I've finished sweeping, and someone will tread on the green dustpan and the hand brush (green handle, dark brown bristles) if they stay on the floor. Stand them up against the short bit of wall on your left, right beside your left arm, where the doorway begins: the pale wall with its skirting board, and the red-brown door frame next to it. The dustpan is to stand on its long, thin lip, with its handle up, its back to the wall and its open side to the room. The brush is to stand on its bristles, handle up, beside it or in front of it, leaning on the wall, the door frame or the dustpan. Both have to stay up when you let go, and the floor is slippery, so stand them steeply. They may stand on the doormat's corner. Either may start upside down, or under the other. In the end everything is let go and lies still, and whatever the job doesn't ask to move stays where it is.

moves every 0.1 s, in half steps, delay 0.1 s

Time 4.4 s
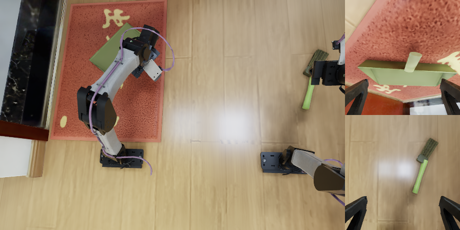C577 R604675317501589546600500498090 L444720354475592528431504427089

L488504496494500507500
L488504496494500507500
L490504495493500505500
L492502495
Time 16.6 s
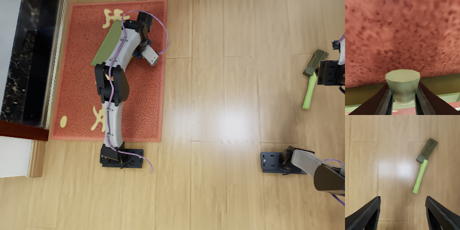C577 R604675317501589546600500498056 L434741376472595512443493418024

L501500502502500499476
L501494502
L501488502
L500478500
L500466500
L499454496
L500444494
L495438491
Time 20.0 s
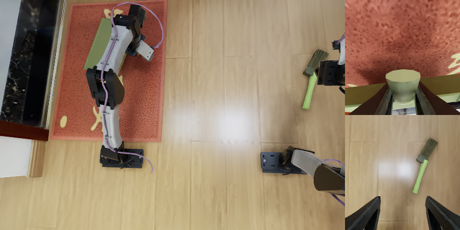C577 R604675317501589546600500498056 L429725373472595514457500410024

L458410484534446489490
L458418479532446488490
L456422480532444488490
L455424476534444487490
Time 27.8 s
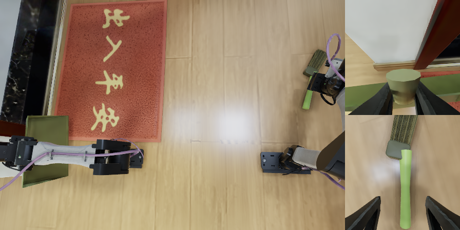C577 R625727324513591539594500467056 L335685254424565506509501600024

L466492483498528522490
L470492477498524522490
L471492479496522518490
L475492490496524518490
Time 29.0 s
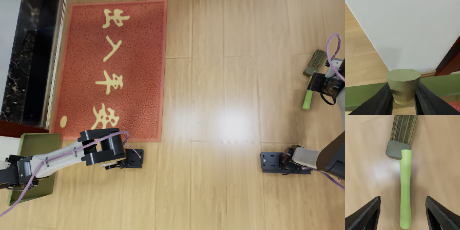C577 R625727324513591539594500467056 L329687240417554510517509598024

L490490514501514508490
L492492518502514506490
L494494517502512506490
L495494517501512504490
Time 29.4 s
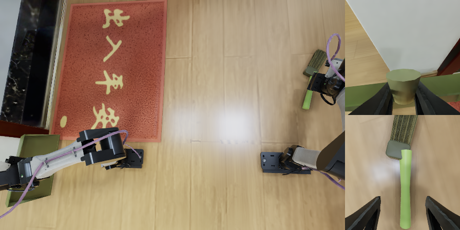C577 R625727324513591539594500467056 L328686240416553511519510598024

L495494515502512506490
L497494514501510504490
L497496510501506504490
L498498505
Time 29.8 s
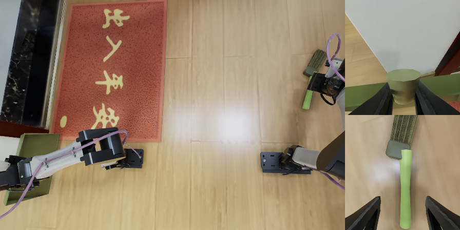C577 R625727324513591539594500467056 L328686242416552514522510597024

hold
hold
hold
hold
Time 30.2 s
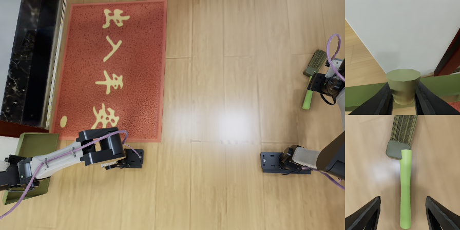C577 R625727324513591539594500467056 L327685242415551515523509597024

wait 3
R504528511 L487510500
R510556522 L474518499
R516576530 L465526498
R516560532 L470520498
R518542538509500497500 L472512500
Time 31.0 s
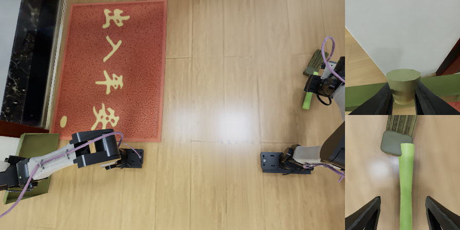C577 R625739324511594533594501467056 L324690242417553516524509597024

R520528542512500493500 L473504497
R518530538511502494500 L476504498
R516528530509502495500 L480506497
R514522527508500497500 L482504498
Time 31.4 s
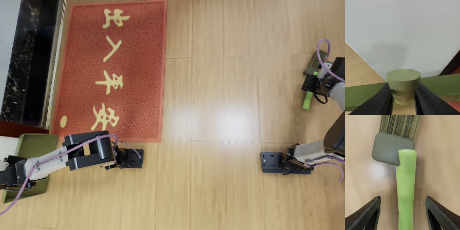C577 R626744328512593535594500467056 L321691242416552516524510596024

R513516523508500497500 L485502499
R510512522508500497500 L487502499
R510510520508502497500 L489502498
R509508518508502497500 L491504499
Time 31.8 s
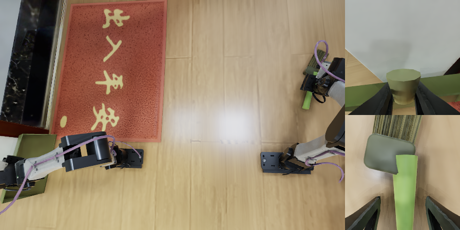C577 R628748330512592536594500467056 L318692242415551516524510596024

R508510516 L491506499
R507512514 L492506501
R507508512 L492506501
R505504509 L492506501
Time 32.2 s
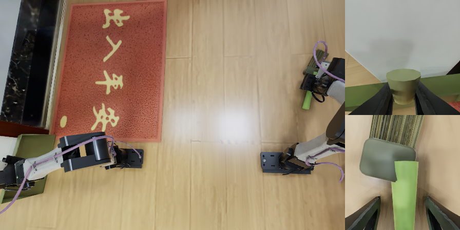C577 R628750331513592537594500467056 L318692242415551516524511596024

R505502507 L494506500
R504504505 L494506500
R503504503 L494506500
R503502503 L494506500
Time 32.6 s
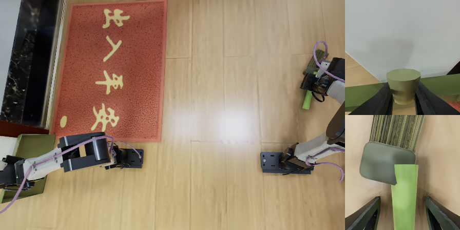C577 R628750332513592538594500467056 L318692242415550516524511596024

R501504502 L496506500
L497506499
L498506501
L498506501
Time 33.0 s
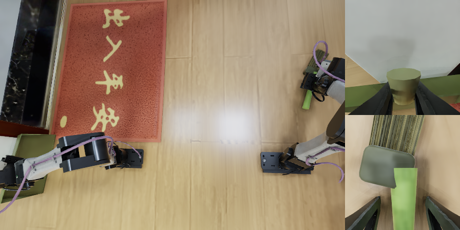C577 R629750333513591539594500467056 L317692242415550516524510597024

R499502496 L498506501
R499502496 L500506500
R499502496 L500504500
R499502496 L500504500
R499502496 L500504500
R499502496 L500506500
R499502496 L500504500
R499502496498500501460 L500504500501500497528
R499502496498500501460 L500506500501500497528
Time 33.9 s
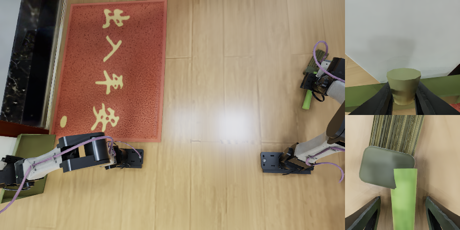C577 R629750333514591539594500466037 L317692242415550515523510597027

R499502496496500501463 L500504500501500497523
R499502496496500500476 L504496499
R499502496496500500476 L504492499
R499502496497500499476 L504492499
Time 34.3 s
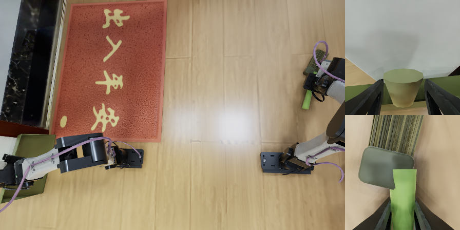C577 R629750333514591540594501466024 L316694242416552515523509597050

R498454501 L546466492
R498406505498500501490 L586442483498502501500
R482386521504500505490 L590442513498516501500
R469376543515500507490 L574464551495532498500
R460390560522500507490 L548496578497540491500
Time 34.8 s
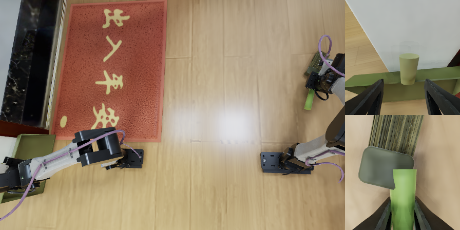C577 R627741331511594533594501465024 L327684241413548515523512597050

R445412570524500513490 L534512592497546491500
R435424577525500516490 L530506598494550496500
R444432574527500516490 L524498583494542500500
R440434580530500517490 L525496585494544502500
